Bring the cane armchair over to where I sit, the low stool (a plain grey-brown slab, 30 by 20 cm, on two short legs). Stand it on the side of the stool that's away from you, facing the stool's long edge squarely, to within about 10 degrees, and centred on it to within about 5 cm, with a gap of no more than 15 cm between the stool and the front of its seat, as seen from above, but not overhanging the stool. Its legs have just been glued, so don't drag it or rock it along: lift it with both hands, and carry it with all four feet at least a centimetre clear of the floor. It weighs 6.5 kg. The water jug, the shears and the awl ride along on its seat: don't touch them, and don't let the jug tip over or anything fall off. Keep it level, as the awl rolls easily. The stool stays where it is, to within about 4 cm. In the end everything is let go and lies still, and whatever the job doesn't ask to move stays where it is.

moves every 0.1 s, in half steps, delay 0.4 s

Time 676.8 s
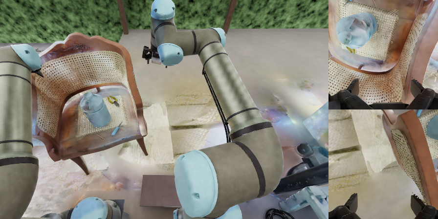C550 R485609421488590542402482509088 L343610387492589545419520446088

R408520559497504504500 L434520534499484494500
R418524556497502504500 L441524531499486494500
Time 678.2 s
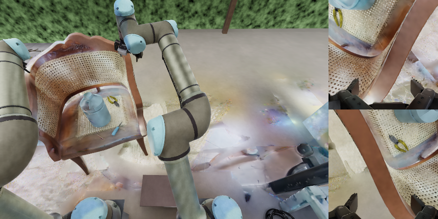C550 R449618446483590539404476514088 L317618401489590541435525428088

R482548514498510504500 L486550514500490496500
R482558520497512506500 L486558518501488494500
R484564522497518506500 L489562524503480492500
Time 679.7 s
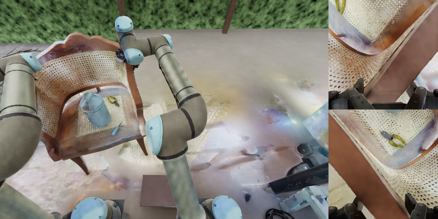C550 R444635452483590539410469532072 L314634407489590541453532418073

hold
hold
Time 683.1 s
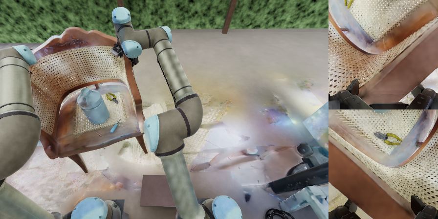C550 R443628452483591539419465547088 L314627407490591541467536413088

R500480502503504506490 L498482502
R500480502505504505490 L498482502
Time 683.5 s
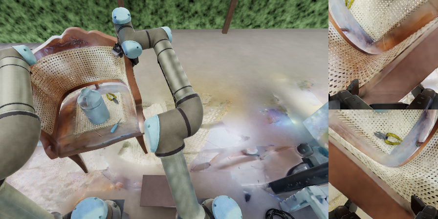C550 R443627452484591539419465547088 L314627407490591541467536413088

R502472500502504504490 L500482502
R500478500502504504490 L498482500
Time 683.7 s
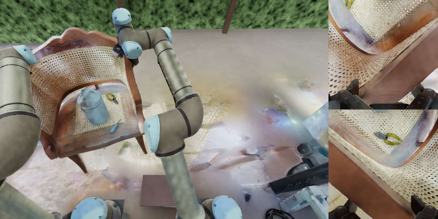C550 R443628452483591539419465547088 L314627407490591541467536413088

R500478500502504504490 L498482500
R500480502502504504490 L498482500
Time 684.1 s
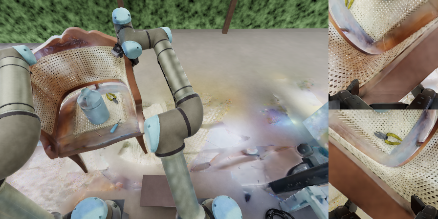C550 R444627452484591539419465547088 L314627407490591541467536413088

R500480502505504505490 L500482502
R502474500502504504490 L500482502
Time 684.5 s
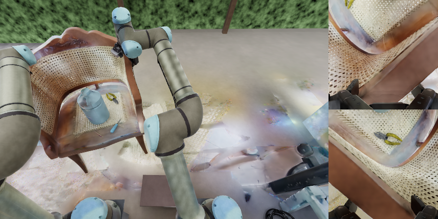C550 R443628452484591539419465547088 L314627407490591541467536413088

R500480502505504505490 L498482500
R500478502505504505490 L500482500
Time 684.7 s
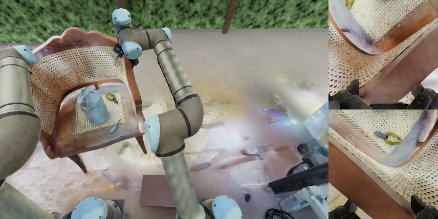C550 R443627452484591539419465547088 L314627407490591541467536413088

R500478502505504505490 L500482502
R502472500502504504490 L500482502
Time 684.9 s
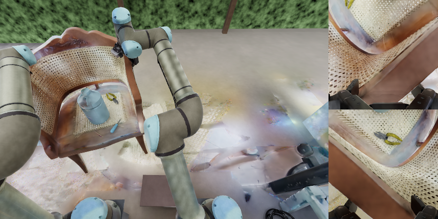C550 R443627452484591539419465547088 L314627407490591541467536413088

R502472500502504504490 L500482502
R502474500502504504490 L500482502
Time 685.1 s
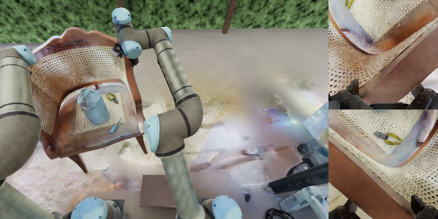C550 R443628452483591539419465547088 L314627407490591541467536413088

R500478502505504505490 L500482500
R500478502505504505490 L500482500
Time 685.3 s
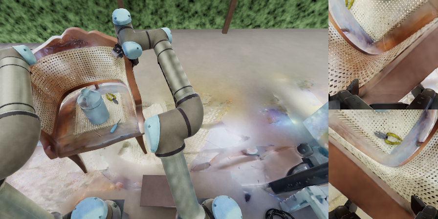C550 R443628452483591539419465547088 L314627407490591541467536413088

R500476502504504503490 L500482502
R502472502504504503490 L500482502
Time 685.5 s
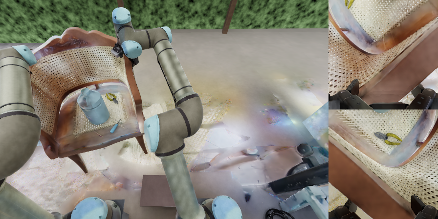C550 R443627452484591539419465548088 L314627407490591541467536413088

R502472502504504503490 L500482502
R500478502503504506490 L498482500
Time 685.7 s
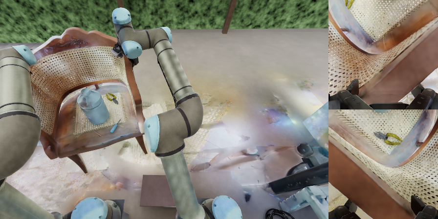C550 R443628452483591539419465547088 L314627407490591541467536413088

R500476500502504504490 L500482502
R500476500502504504490 L500482502
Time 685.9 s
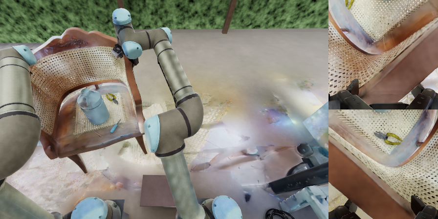C550 R444627452484591539419465548088 L314627407490591541467536413088

R500476502504504503490 L500482500
R500478502505504505490 L500482500
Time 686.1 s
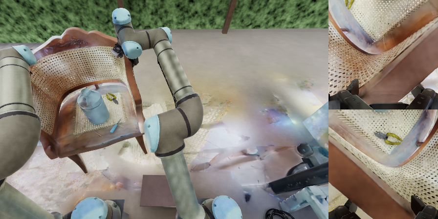C550 R443628452484591539419465547088 L314627407490591541467536413088

R500478502505504505490 L500482502
R502476500505504505490 L500482502
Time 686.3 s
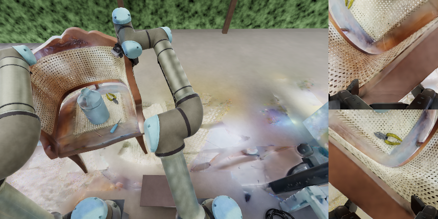C550 R443627452484591539419465548088 L314627407490591541467536413088

R502472500504504503490 L500480502
R502472500504504503490 L500480502
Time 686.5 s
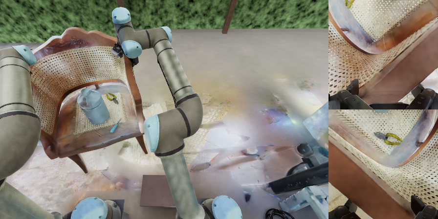C550 R443628452484591539419465547088 L314627407490591541467536413088

R500470502504504503490 L500482502
R500478502503504506490 L498484500
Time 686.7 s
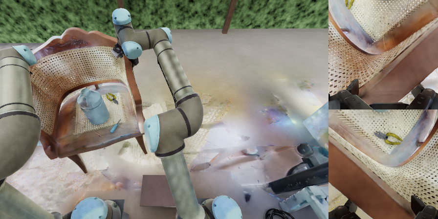C550 R443628452483591539419465547088 L314627407490591541467536413088

R500478502503504506490 L498484500
R500478500503504506490 L500484500
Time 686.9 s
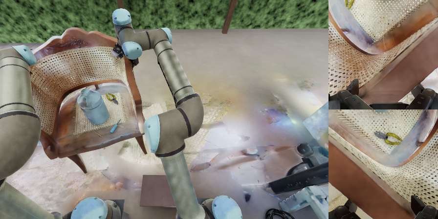C550 R444627452484591539419465548088 L314627407490590541467536413088

R502476500504504503490 L500484500
R502476502504504503490 L500484500
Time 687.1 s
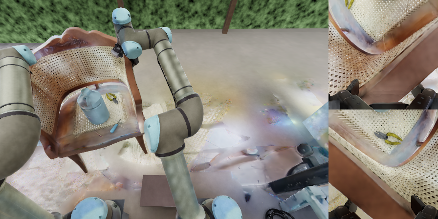C550 R443627452484591539419465548088 L314627407490590541467536413088

R500474502504504503490 L500482502
R500472502504504503490 L500482502
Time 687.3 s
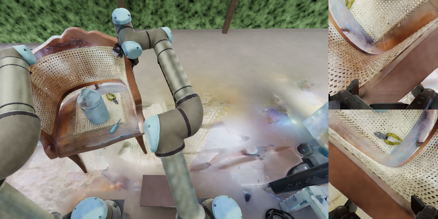C550 R443628452483591539419465548088 L314627407489590541467536413088

R500476502503504506490 L498482500
R500476500503504506490 L498482500
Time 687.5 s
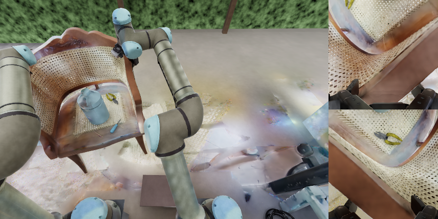C550 R443628452483591539419465548088 L314627407490591541467536413088

R500478500503504506490 L498482500
R500476502504504503490 L500482500
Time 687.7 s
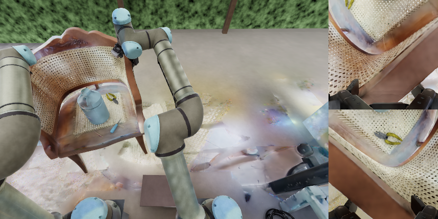C550 R443627452484591539419465548088 L314627407490591541467536413088

R500476502504504503490 L500482500
R502474502504504503490 L500482502
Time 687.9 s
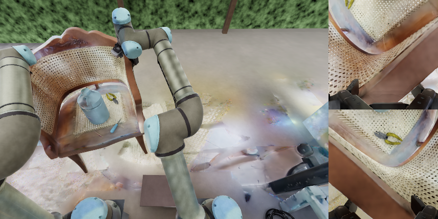C550 R443628452483591539419465548088 L314627407490590541467536413088

R500476502503504506490 L498482500
R500478500503504506490 L498482500
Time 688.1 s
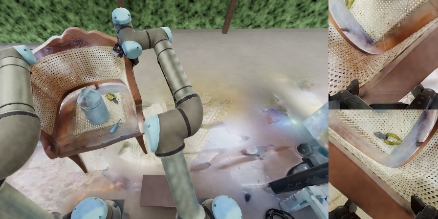C550 R443628452483591539419465548088 L314627407490591541467536413088

R502478500503504506490 L500482500
R504478502504504503490 L502482502
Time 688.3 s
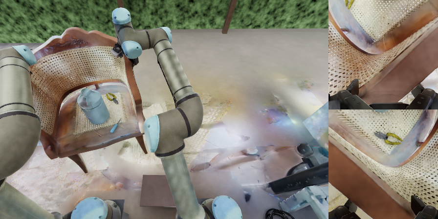C550 R443627452484591539419465548088 L314627407490591541467536413088

R512474501504504503490 L510482503
R520472500504504503490 L517482504
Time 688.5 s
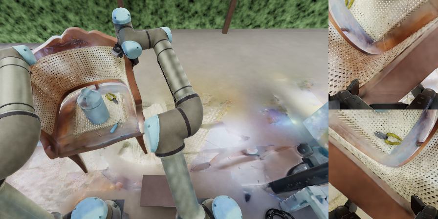C550 R443627452483591539419465548088 L314627407490590541467536413088

R532474496504506503490 L527482507504498502490
R537472494504506503490 L531478508504500502490
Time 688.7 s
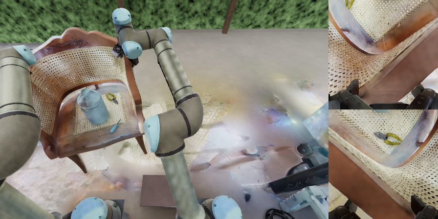C550 R443628452483591538419465548088 L314627407490591541467536413088

R551472492504508503490 L544478511
R557472491505508505490 L550480510504502500490
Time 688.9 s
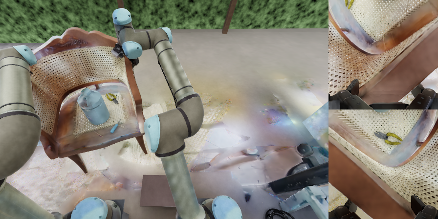C550 R445628452484591539419465548088 L315627407490591541467536413088

R569474490504508503490 L562482513
R573472489505508505490 L564480515506502499490
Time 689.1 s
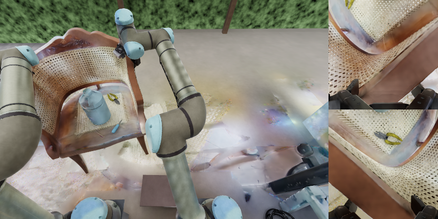C550 R448628451484591539420465549088 L318627408490591541466536413088

R583470488504508503490 L572480516506502499490
R585472486505510505490 L575480517506504499490
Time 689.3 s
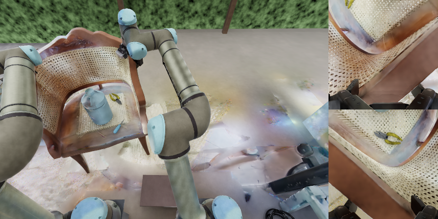C550 R453628450485591539420466550088 L322627409490591541465535413088

R587472486504510503490 L579480519504504500490
R587474486504510503490 L579480519504504500490
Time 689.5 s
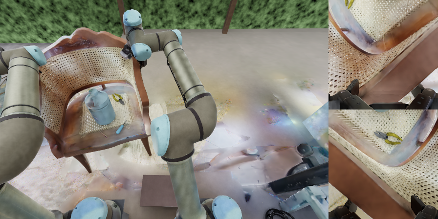C550 R460628450486591539421465551088 L328627410491591541464535414088

R587474488504510503490 L579480519504504500490
R587476486504510503490 L579482517
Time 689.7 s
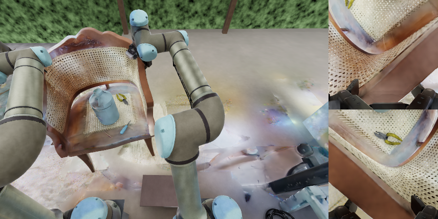C550 R467628448486591539422465553088 L335627411492591542462536415088

R587474488506510503490 L579482519506504499490
R587474486506510503490 L579482517506504499490
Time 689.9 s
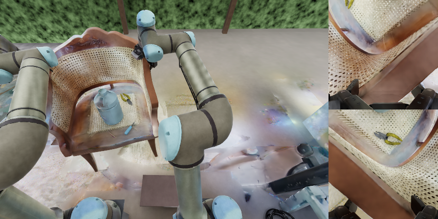C550 R475628447487591540424465555088 L342627413493591542460536416088

R585474486504510503490 L579480519506504499490
R587476488504510503490 L579480519504504500490
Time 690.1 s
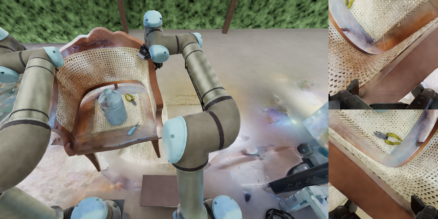C550 R483628445488591540425465556088 L349627415494591542458535416088

R587478488504510503490 L579482519
R587478486504510503490 L579482517504504500490
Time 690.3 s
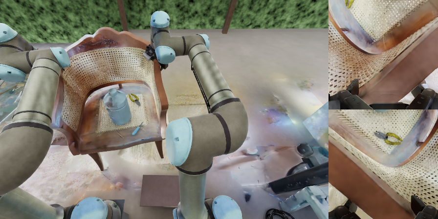C550 R491628444489591540426465558088 L357627416495591542456536418088

R587476488504510502490 L581482517504504498490
R585476486504510503490 L579482519504504498490
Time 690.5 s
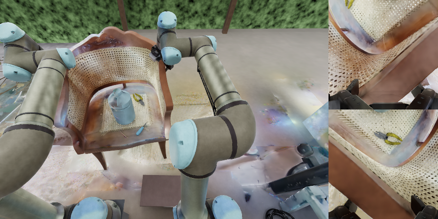C550 R501628442490591541428465560088 L366627418496591542454536419088

R587478486506510503490 L581482519504504498490
R587478486506510503490 L581482517506504499490
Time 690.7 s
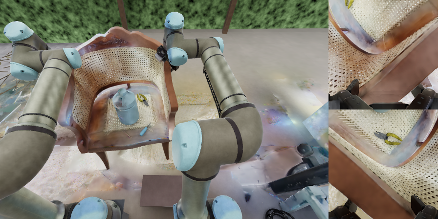C550 R507628441490591541429465561088 L372627419496591542453535419088

R585476488506510501490 L579482517506502499490
R585476488504510502490 L579484519504502500490
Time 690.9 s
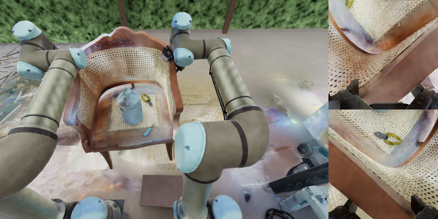C550 R517628440492591541431465563088 L381627422498591542450535421088

R585478486504510502490 L581482519504504498490
R585480486504510502490 L581482519
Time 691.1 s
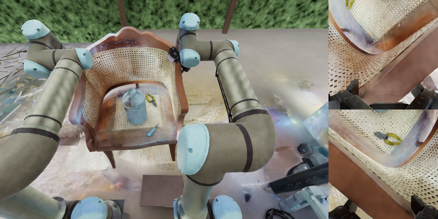C550 R522628438492591541432465564088 L386627423499591542449536422088

R585480486506510501490 L581484521504504498490
R585480488504510502490 L581484521504504498490
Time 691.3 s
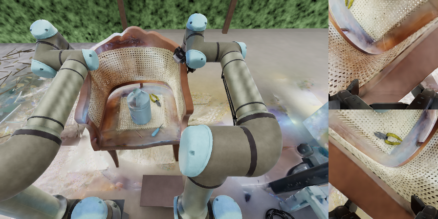C550 R532628437493591541433465566088 L395627425499591542447536423088

R581480486504510503490 L577484519504504498490
R577478489504510502490 L575484519504502498490
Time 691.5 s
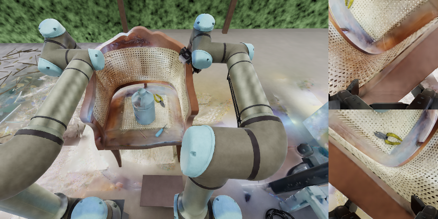C550 R538627436494591541434465567088 L401627426500591542446536424088

R569482488504510502490 L567482518504502500490
R563480490506508501490 L560484517504502498490
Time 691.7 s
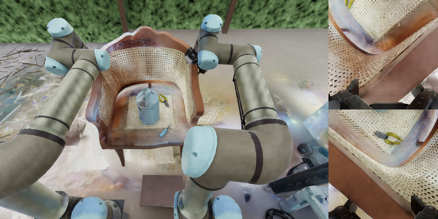C550 R545628435495591542436465568088 L409627427501591542444535425088

R553482490504508502490 L552484514
R545482493504506502490 L544484513504500498490
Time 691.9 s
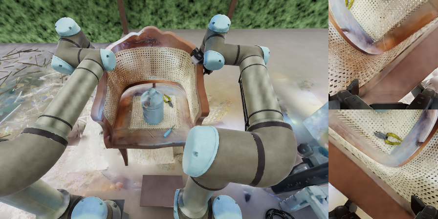C550 R553628433495591542437465569088 L416627429502591542443536426088

R534478496504506502490 L531484510
R526480495504506502490 L523484509506500497490
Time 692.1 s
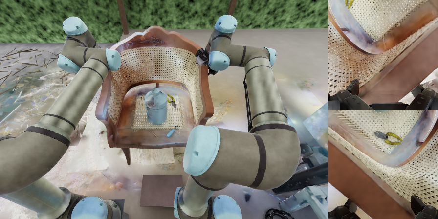C550 R558627432497591542438465571088 L421627430502591542441535427088

R514480498506504501490 L511484507
R508482499504504502490 L507484507
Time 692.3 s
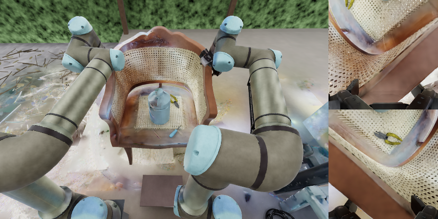C550 R564628431497591542439465571088 L427627431503591542441535428088

R506482501504504502490 L502482504
R502482502 L500484504
